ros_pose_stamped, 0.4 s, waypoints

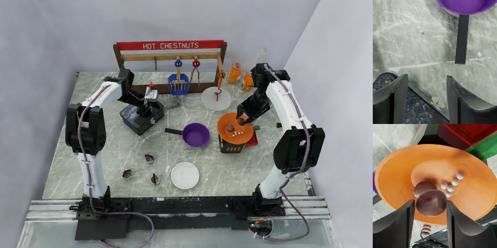R 313 -247 184, 10 3 -99, -79 -60 -10, 30. L 392 108 130, -4 -87 -50, -99 10 -10, 40. Camera -175 17 953, 52 -4 -85, -2 -100 3
right_pose: {position: {x: 0.3129, y: -0.2469, z: 0.1843}, orientation: {x: -0.894, y: 0.446, z: -0.036, w: 0.037}}
right_gripper: {position: 0.0305}
left_pose: {position: {x: 0.3922, y: 0.1079, z: 0.1300}, orientation: {x: 0.562, y: -0.657, z: 0.366, w: 0.343}}
left_gripper: {position: 0.0398}

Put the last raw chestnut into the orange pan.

right_pose: {position: {x: 0.3127, y: -0.2484, z: 0.1661}, orientation: {x: -0.895, y: 0.443, z: -0.042, w: 0.032}}
right_gripper: {position: 0.0160}
left_pose: {position: {x: 0.3922, y: 0.1078, z: 0.1301}, orientation: {x: 0.563, y: -0.657, z: 0.365, w: 0.343}}
left_gripper: {position: 0.0401}
